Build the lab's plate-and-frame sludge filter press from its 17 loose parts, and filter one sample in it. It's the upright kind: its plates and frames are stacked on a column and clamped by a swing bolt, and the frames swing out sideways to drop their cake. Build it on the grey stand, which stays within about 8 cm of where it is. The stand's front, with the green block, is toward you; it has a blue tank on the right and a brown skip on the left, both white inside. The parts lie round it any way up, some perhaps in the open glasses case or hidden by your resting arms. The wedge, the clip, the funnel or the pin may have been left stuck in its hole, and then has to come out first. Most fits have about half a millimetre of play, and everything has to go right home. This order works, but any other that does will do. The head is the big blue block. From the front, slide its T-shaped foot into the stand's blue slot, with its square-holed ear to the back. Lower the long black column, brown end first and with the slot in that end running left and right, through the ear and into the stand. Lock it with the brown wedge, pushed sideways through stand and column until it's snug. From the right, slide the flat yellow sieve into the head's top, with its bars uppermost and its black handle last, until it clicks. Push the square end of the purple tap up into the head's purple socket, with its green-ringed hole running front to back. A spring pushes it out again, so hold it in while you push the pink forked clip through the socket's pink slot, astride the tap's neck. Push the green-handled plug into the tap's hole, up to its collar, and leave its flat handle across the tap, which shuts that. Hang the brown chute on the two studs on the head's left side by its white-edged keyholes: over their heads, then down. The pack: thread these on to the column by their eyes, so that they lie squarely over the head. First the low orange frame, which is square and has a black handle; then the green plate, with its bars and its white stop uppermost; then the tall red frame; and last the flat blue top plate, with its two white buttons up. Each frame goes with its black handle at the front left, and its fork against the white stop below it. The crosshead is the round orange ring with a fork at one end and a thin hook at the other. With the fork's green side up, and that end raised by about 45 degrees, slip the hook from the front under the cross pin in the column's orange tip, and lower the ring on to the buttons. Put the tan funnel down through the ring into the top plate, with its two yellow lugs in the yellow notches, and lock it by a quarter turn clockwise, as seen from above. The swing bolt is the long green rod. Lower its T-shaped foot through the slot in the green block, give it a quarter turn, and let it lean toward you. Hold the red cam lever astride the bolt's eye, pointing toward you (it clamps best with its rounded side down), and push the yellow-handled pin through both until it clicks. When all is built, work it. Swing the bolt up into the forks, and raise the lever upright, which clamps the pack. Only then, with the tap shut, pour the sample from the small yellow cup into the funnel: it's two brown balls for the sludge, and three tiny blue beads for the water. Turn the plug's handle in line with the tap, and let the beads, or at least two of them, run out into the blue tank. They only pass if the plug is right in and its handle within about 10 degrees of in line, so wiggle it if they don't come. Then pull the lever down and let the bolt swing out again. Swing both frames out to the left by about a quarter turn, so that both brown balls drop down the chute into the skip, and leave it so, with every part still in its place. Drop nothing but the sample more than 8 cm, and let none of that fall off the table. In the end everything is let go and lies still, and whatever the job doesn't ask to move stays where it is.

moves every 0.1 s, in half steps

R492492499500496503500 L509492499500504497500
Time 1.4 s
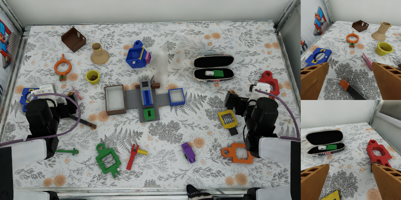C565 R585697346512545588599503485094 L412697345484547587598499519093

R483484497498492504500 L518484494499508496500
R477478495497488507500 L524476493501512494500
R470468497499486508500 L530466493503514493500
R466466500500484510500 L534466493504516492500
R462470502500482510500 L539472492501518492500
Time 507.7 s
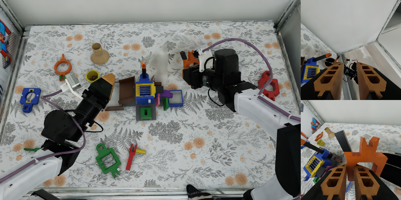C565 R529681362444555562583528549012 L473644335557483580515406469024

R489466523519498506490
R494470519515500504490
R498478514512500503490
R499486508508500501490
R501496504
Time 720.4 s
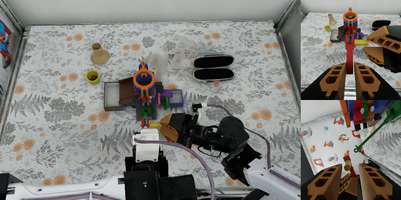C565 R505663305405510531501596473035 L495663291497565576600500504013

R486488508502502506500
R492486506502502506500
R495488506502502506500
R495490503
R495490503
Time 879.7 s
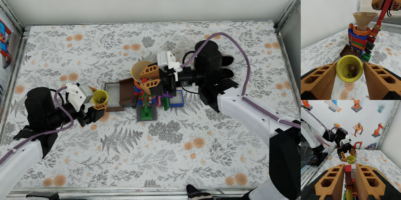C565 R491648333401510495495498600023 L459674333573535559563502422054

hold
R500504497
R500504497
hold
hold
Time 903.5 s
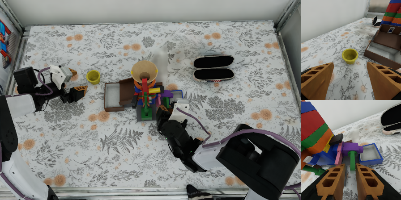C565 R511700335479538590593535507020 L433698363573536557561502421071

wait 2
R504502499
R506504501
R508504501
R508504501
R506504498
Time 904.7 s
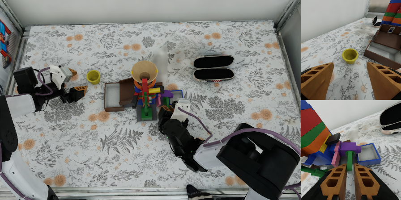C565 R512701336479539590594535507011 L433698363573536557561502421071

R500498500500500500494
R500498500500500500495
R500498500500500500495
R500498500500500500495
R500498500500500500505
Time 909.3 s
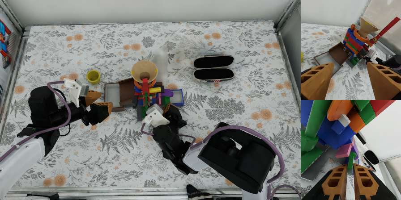C565 R514700337499527596564426521010 L463675331579532552561457434071

R488500497492476444505
R488500497492476444500
R488500497494476443500
R488500497494480457500
R488500497493484470500
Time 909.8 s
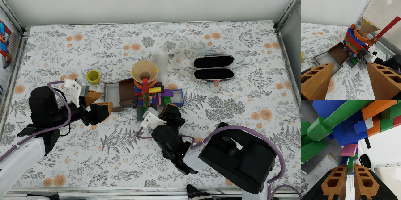C565 R515700337500527596541412525011 L463675331579533552561457434071

R488502497492486481500
R486502498492488486500
R487502495492488489500
R488502497493490490500
R488502497493490493500
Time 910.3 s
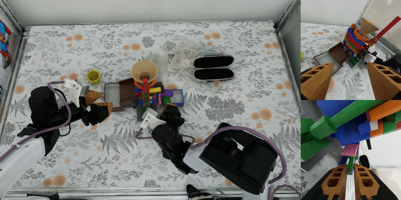C565 R515700337500528596537411526012 L463675331579533552561457434071

R488502497494490495500
R488502497495492496500
R489504498497494500500
R492504499498496501505
R493502500
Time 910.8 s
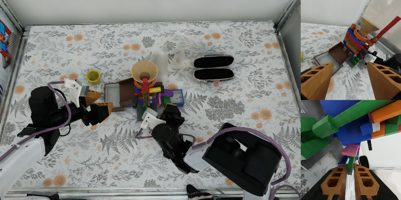C565 R515700337499530595533410529012 L463675331579533552561457434071

R493502500
R493502500
R493502500
R493502500
R493502500
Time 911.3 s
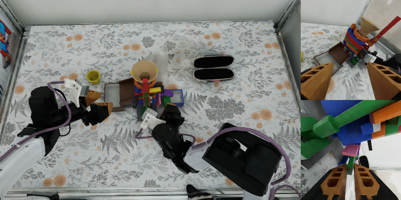C565 R515700337499530595533410529012 L463675331579533552561457434071

R493502500
R493502500
R493502500
R493502500
R493502500
R493502500
R494502499
R493502500500498503514
R494502499500498503507
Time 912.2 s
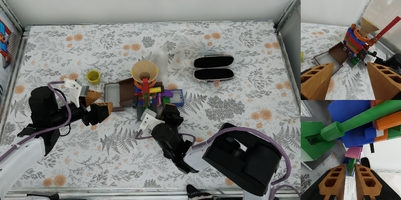C565 R512701337494532594532411533019 L463675331579533552561457434071

R504496502
R523496501504512499500
R523498501503512498500
R522498499503512498500
R522498499503512498500
R519500499503510498500
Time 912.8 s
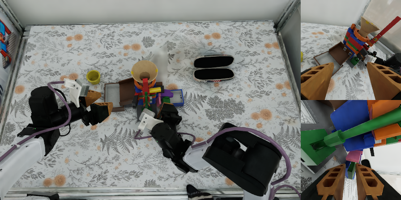C565 R511700337492532594533411533020 L463675331579533552561457434071

R517500500502510499500
R518500494502508499500
R515500490502508499500
R513502483
R512502479
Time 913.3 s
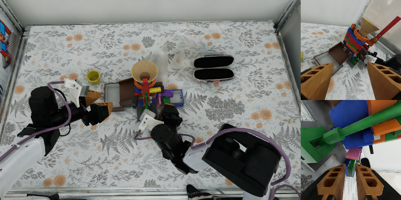C565 R512700336495531595533411531019 L463675331579533552561457434071

R514502478
R511498485
R509496489
R507496493
R507496493
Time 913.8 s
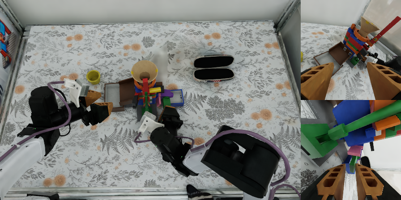C565 R513701334496531595533411531019 L463675331579533552561457434071

R507496493
R507496493
R505494497
R502494499
R501494502
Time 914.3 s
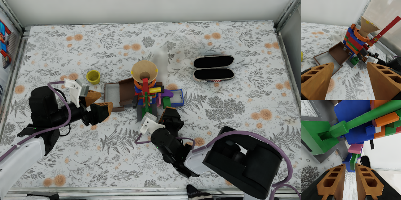C565 R513701333496532595533411531019 L463675331579533552561457434071

R501494502
R501496502
hold
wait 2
R508492480
R514486458
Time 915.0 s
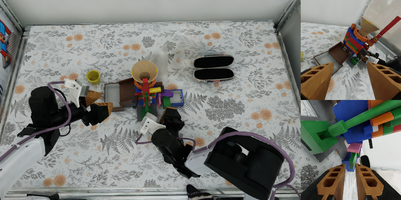C565 R514700332496531595533411531019 L463675331579533552561457434071

R519468447495492506513
R520452452489486513513
R518442467482476520507
R506448474475466523500
R497464478466458522500
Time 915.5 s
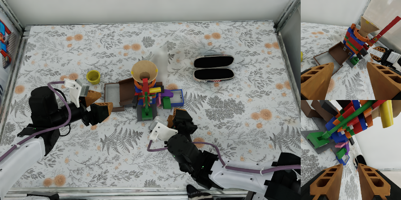C565 R518684324482532593543417536032 L463675331579533552561457434071

R493478480461454518500
R486488480460450516500
R476488480458448517500
R466476483461446521500
R458458486464444528500
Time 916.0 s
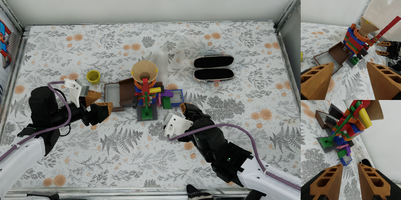C565 R521678323462544582543430557032 L463675331579533552561457434071

R456446487466444532500
R455442485467444533500
R452440485467442536500
R451436483467442536500
R452436485468442538500
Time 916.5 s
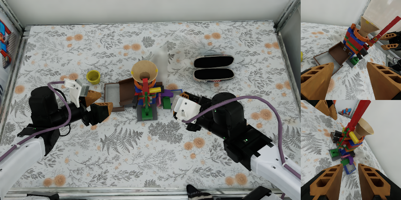C565 R518667325434546559538452579032 L463675331579533552561457434071

R452442485467442536500
R455446488467442536500
R456444490467442536500
R460448489472448533500
R466454487477454529500
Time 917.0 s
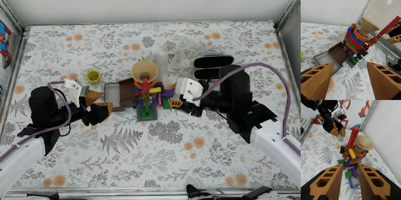C565 R512658327415540534523472593032 L463675331579533552561457434071

R471462487479460525500
R477464492479464525500
R479466498480466524500
R480466502480468524500
R478466503480468524500
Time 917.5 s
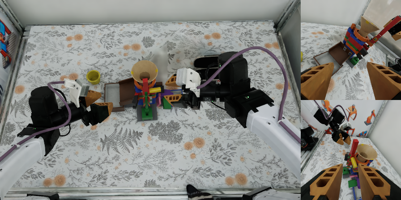C565 R508653328407533517512483598032 L463675331579533552561457434071

R481466504479468522500
R481470508481470521500
R483474510482472520500
R483480507484474519500
R490486503486480515500
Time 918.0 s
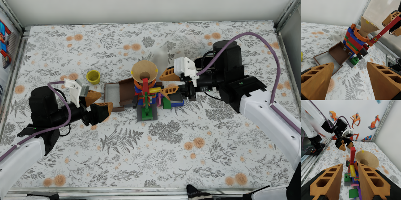C565 R505650330404526504502492600032 L463675331579533552561457434071

R492484506489480515500
R491480509490480514500
R488480514492480516500
R489482513490480514500
R493488507492482513500
